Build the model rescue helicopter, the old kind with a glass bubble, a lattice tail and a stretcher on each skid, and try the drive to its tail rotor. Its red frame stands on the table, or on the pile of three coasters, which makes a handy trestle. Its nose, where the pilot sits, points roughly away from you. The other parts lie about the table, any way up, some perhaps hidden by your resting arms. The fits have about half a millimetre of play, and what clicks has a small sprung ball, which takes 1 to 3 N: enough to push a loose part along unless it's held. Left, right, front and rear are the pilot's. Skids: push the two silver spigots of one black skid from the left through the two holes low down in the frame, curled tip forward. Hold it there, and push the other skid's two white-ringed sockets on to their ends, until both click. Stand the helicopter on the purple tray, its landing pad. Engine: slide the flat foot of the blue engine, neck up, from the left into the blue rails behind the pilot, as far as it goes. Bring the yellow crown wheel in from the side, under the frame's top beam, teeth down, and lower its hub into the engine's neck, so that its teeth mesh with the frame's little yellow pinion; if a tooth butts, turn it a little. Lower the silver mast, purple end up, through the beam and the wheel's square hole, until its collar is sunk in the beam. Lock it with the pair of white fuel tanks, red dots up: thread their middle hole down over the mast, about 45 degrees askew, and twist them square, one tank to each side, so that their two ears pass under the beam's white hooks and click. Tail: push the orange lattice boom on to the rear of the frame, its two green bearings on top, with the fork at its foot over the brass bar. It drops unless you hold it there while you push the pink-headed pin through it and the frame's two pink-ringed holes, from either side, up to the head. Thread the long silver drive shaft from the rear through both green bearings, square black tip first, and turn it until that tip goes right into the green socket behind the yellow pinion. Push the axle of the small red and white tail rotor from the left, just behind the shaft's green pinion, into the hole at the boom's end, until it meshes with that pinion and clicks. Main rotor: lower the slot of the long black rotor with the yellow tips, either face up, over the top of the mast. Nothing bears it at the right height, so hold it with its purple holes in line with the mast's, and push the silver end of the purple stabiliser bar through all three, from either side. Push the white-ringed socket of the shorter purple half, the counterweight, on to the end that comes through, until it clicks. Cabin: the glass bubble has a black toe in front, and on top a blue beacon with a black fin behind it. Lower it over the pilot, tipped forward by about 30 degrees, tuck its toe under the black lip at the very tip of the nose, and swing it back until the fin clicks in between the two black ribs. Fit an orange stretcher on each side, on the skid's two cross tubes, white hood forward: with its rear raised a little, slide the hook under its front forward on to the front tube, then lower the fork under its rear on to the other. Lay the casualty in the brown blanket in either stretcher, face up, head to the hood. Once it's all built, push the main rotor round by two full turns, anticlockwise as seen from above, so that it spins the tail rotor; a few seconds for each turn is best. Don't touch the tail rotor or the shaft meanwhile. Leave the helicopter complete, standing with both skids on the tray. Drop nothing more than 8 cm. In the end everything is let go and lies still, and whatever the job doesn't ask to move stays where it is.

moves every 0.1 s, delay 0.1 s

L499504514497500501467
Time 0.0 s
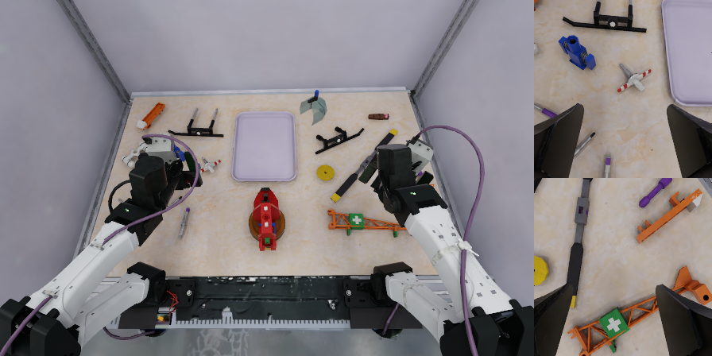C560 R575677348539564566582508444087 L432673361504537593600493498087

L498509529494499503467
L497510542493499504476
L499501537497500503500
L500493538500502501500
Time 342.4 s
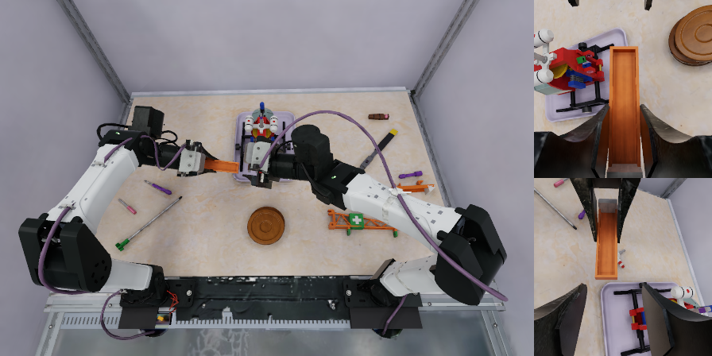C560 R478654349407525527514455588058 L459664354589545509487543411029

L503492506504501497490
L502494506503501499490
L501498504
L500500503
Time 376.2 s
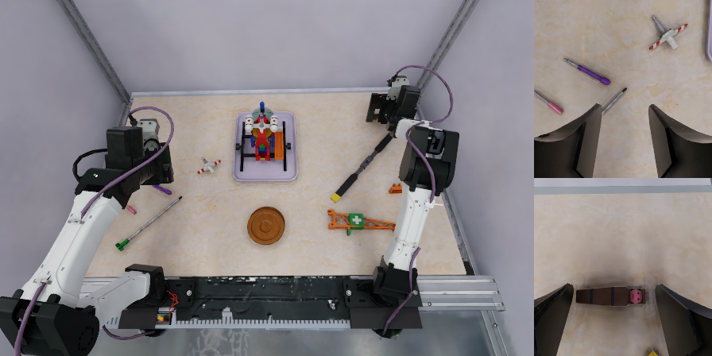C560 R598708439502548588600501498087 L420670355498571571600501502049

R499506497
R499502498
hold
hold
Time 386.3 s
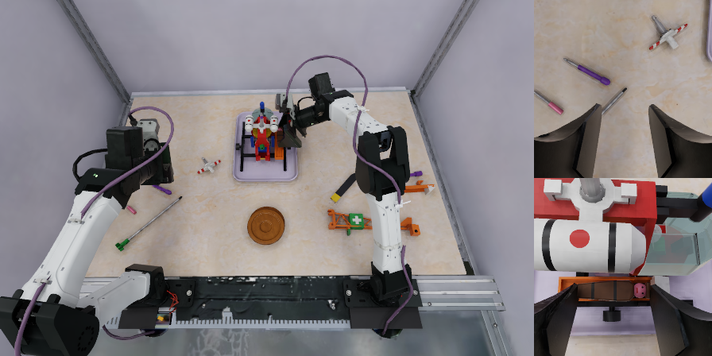C560 R501692399413549503500496600073 L420670355498570571600501502049

R498512495496500500490
R498511496496500500490
R499508497
R500503499
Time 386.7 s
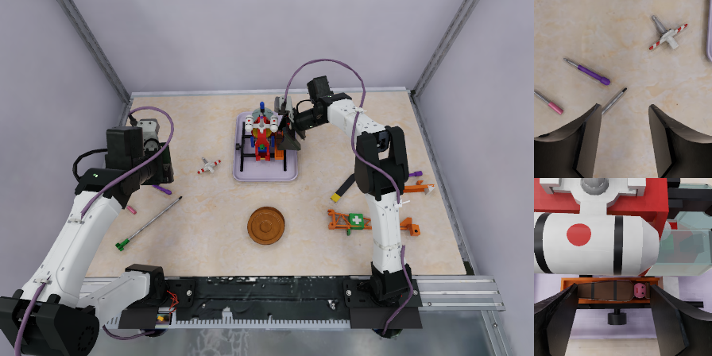C560 R500694398413550501501499600073 L420670355498570571600501502049

hold
R500497500
R500497500
R500498500
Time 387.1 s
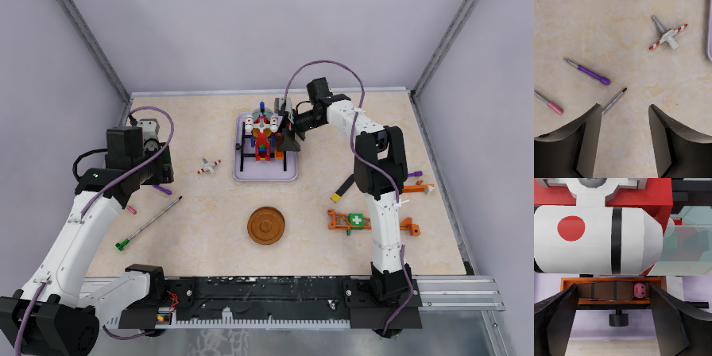C560 R500695398413550500501500600073 L420670355498570571600501502049

R500498500
R500498501
R500498501
hold
R500498501
hold
R500500501
R500501501
R500503500
R500505500
R500507500
R500509500
R500509499
R500508499
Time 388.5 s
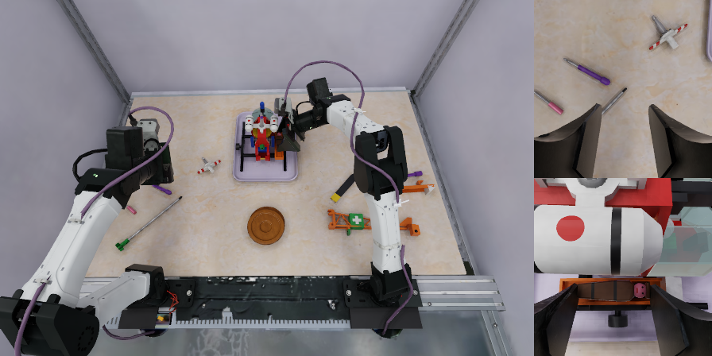C560 R500696398413549501501499600073 L420670355498570571600501502049

R500507499
R500507499
R501507499
R501507499
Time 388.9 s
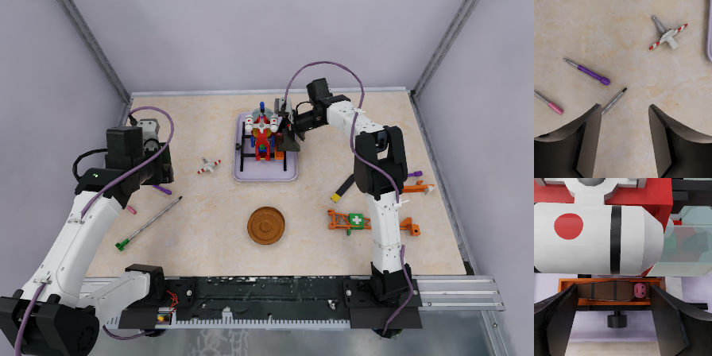C560 R500696398413549501501499600073 L420670355498570571600501502049

R500505499
R500503500
hold
hold
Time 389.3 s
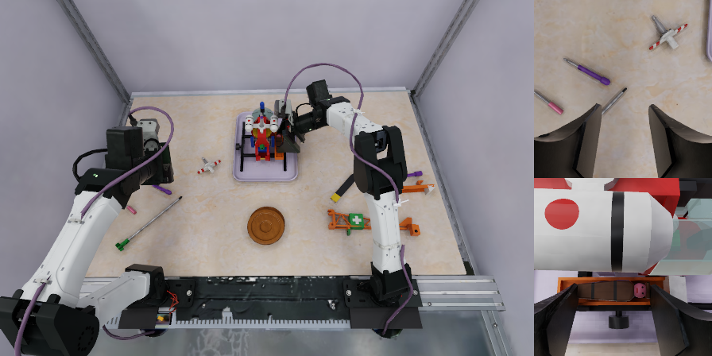C560 R500697398413549500501500600073 L420670355498570571600501502049

hold
R500500500500500500515
R500500500500500500515
R500500500500500500514
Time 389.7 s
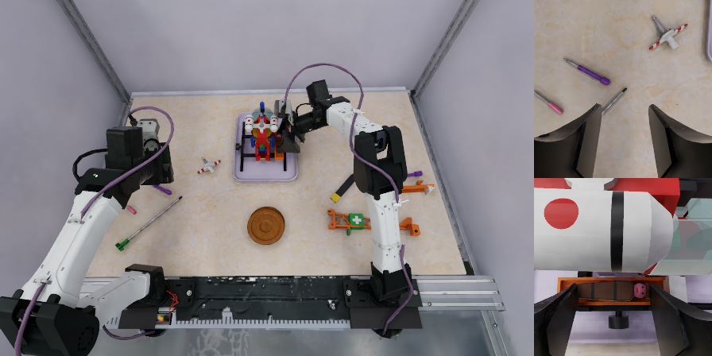C560 R500697398413549500501500600079 L420670355498570571600501502049

hold
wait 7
R505495501
R510491501
R516482501
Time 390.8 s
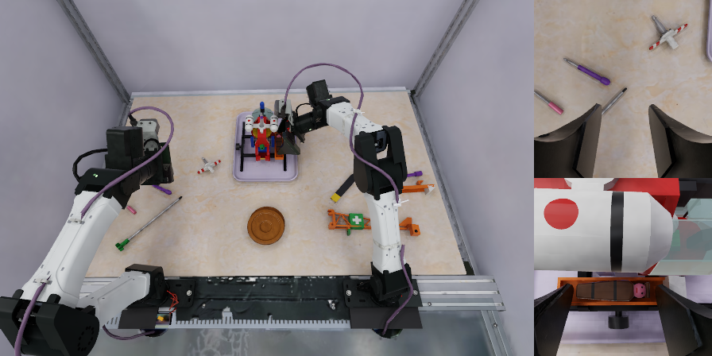C560 R500698398413549500500500600087 L420670355498570571600501502049

R520474501
R524464503
R527458505
R526462502501503499500
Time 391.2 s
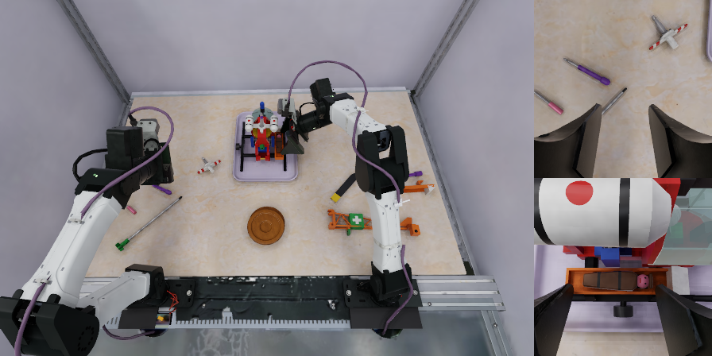C560 R504695397413550498500503600087 L420670355498570571600501502049

R522466499499504497500
R520472496497507495460
R520472496497509493460
R525473498495514490466
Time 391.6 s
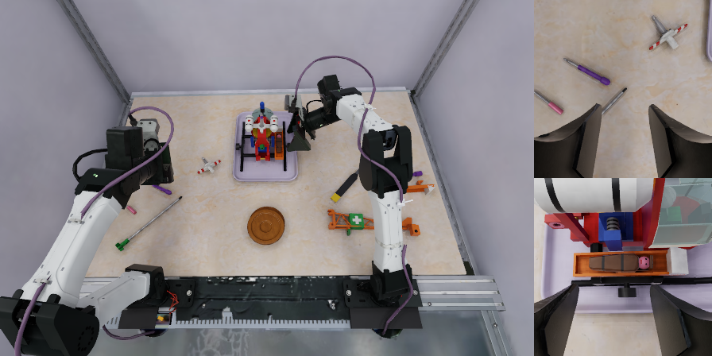C560 R508693396414551498502508600062 L420670355498570571600501502049

R531477496492518487492
R536484493489521485500
R539490491487523484500
R540492491486525483500
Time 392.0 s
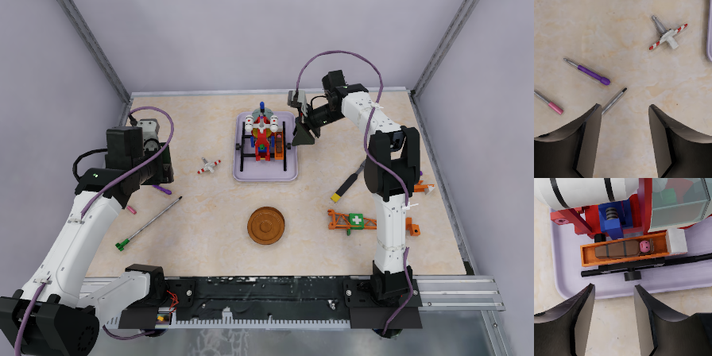C560 R513690394419558503515515598041 L420670355498570571600501502049

R540492492486526483500
R539490492487527483500
R540490491488527483500
R540490491488528484500
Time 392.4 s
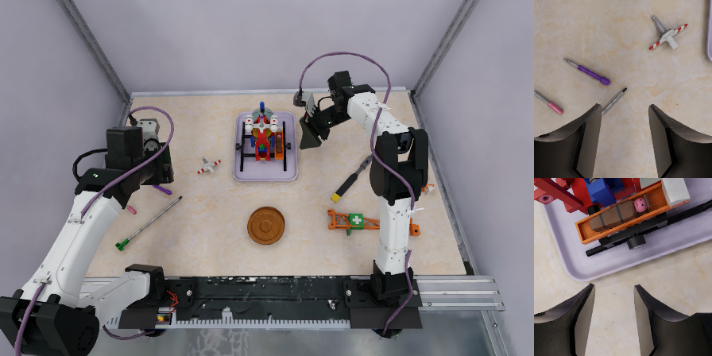C560 R521691392428569509536526590041 L420670355498570571600501502049

R541490491489528484500
R541490492490529484500
R541490491491529484500
R541490491491530484500
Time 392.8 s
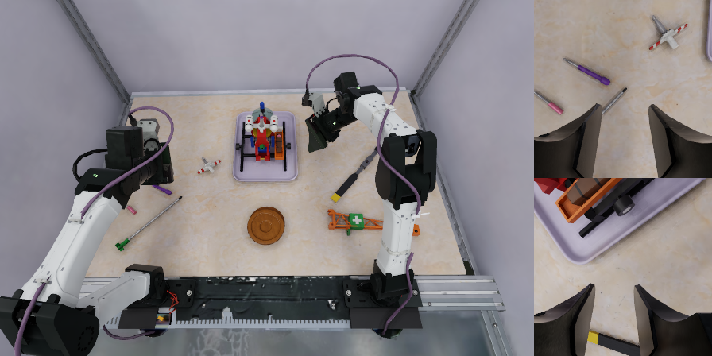C560 R529692389440579514558531575041 L420670355498570571600501502049

R541489491492530484500
R542490491493531485500
R542490490494531485500
R542490490495532485500
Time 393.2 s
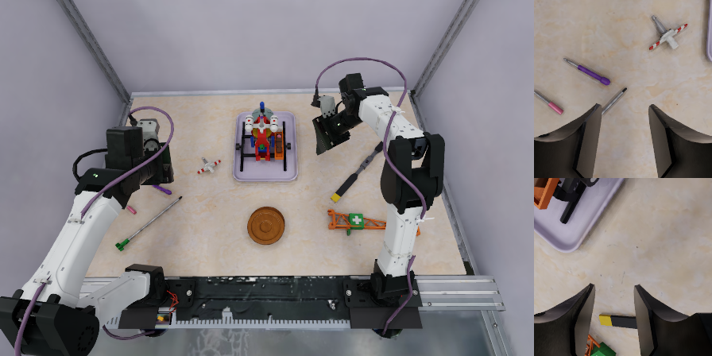C560 R536693385453586518577531556041 L420670355498570571600501502049

R542489493496532485500
R542489493497532485500
R542489494498532484500
R542490492499533484500
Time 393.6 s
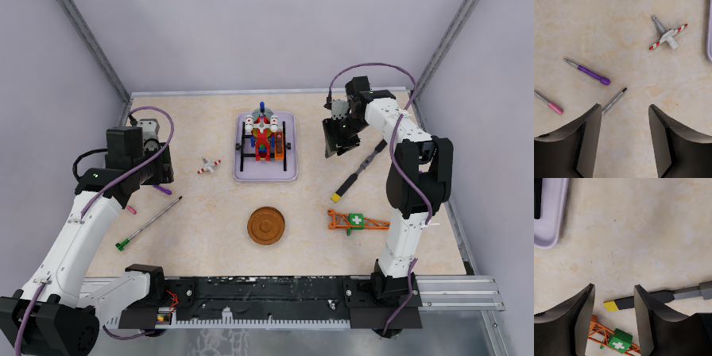C560 R544694382467592521591525532041 L420670355498570571600501502049

R542489493500533484500
R543489493501533484500
R544488495502533484500
R544489495503534484500
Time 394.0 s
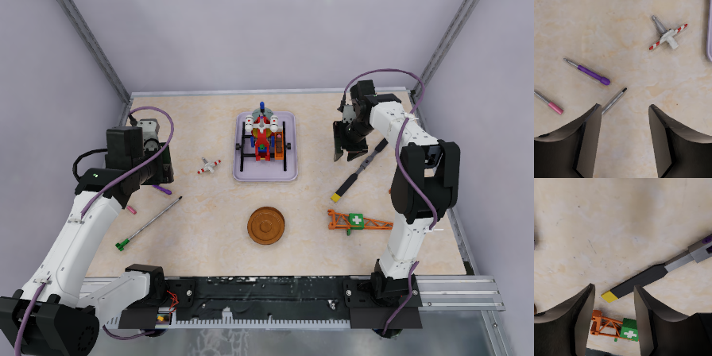C560 R552694378482596522598517506041 L420670355498570571600501502049

R544489494504534484500
R544488494505533484500
R544488494506533484500
R544487495507533484500
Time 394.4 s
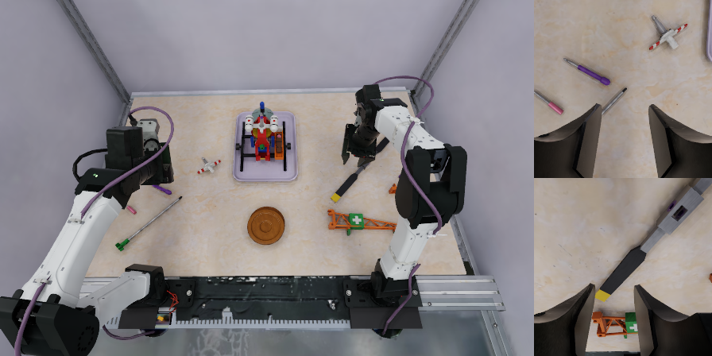C560 R559695375498598522598507480041 L420670355498570571600501502049

R545488495508533483500
R545487495509533483500
R545487494509533482500
R546487494510533482500
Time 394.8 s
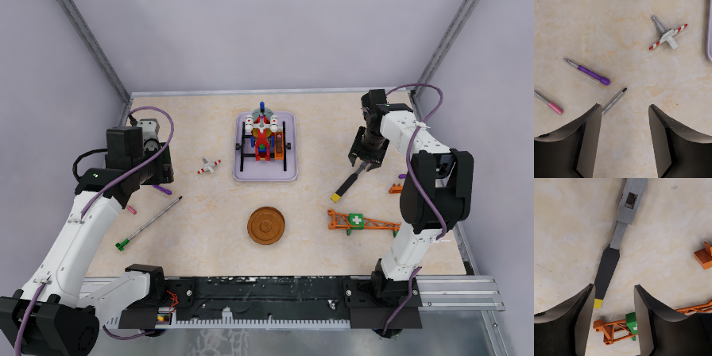C560 R567696372513597522589498455041 L420670355498570571600501502049

R546487494511533481500
R547487493512533481500
R547486493512533481500
R548485493513532480500
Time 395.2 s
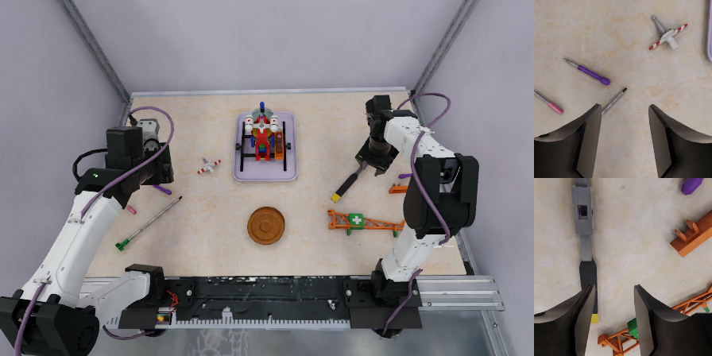C560 R574697369528594520574492434041 L420670355498570571600501502049

R548484493514532480500
R548485492514531479500
R548484491515531479500
R548483491516531478500
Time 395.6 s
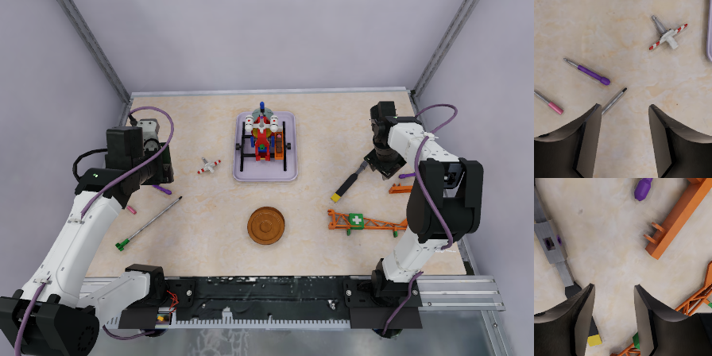C560 R583698366544588517552491415041 L420670355498570571600501502049

R548483490516531477500
R551482489516530477500
R554482488516530478500
R555482486513526481500
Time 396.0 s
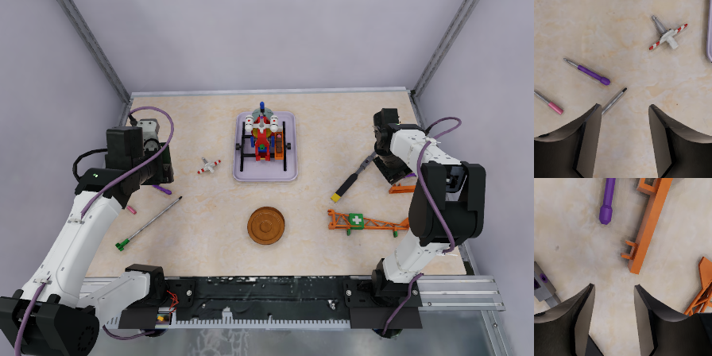C560 R590699363556582513532494405041 L420670355498570571600501502049

R552481487510522483500
R546480489507517486500
R539481490505514487500
R531482491503510488500
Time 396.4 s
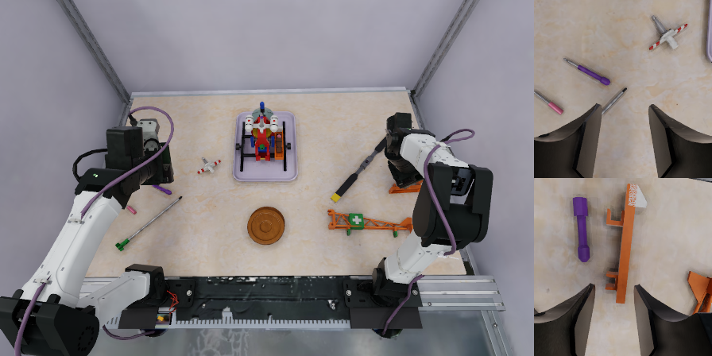C560 R601700360562578507513499401041 L420670355498570571600501502049

R526485493502508488500
R524488494502506489500
R524491494502506489500
R525494493501506489500
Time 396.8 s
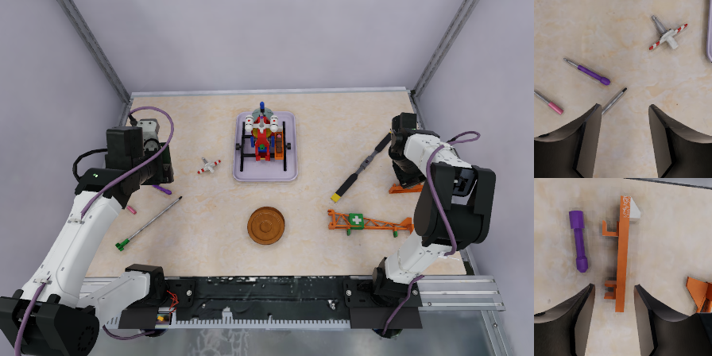C560 R603700360563577506510500401041 L420670355498570571600501502049

R524495493500505489500
R524495493500505489500
R523495493499504489500
R521493492498504489500
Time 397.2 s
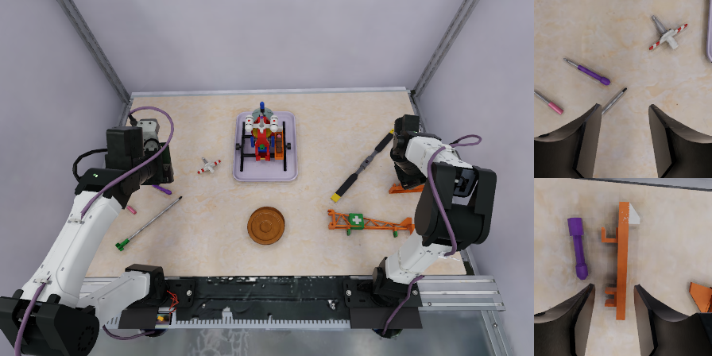C560 R605701360563577507508502400041 L420670355498570571600501502049

R520492493498504490500
R519492492497503490500
R519491492497503490500
R519491492497503490500
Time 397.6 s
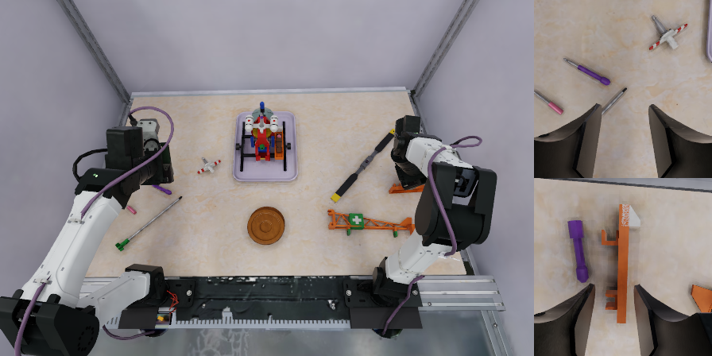C560 R606701361564577507508503400041 L420670355498570571600501502049

R517492492497503490500
R514493493498503491500
R510494495498502493500
R506496497499501495500
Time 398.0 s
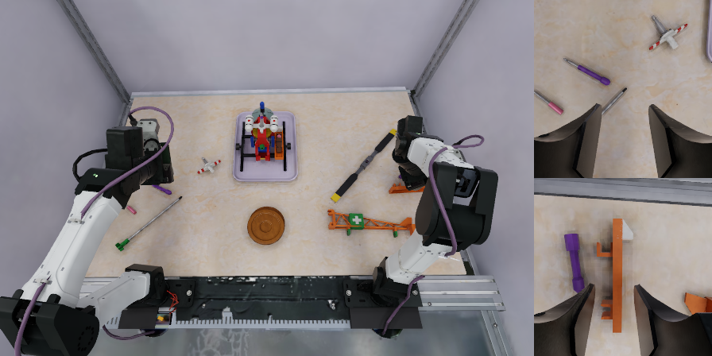C560 R609700359569573504506500400041 L420670355498570571600501502049

R503497498
R501498499
hold
hold
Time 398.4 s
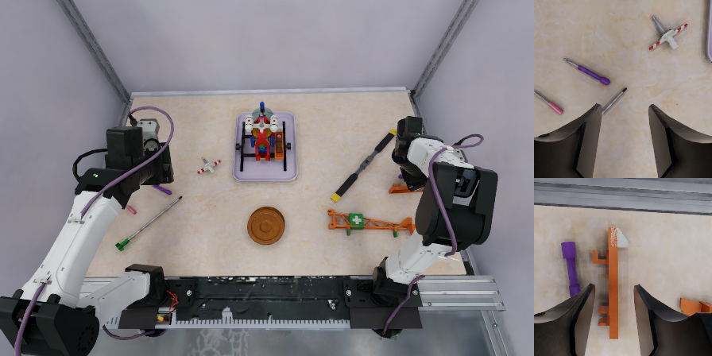C560 R610699358571570503505499400041 L420670355498570571600501502049

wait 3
R502505501
R504510502
R505512502
R505512503
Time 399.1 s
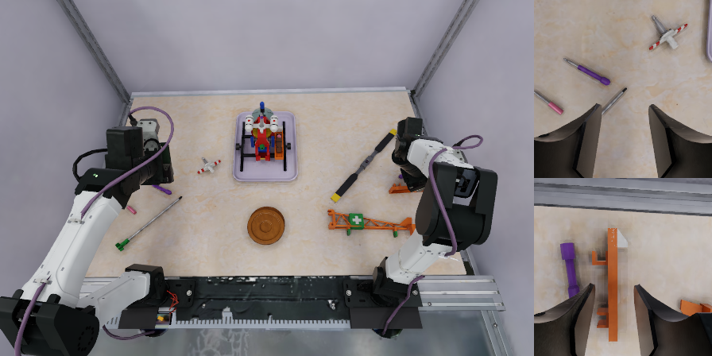C560 R611700358571570503505500400041 L420670355498570571600501502049

R505513503
R504515502
R505516502
R504516502
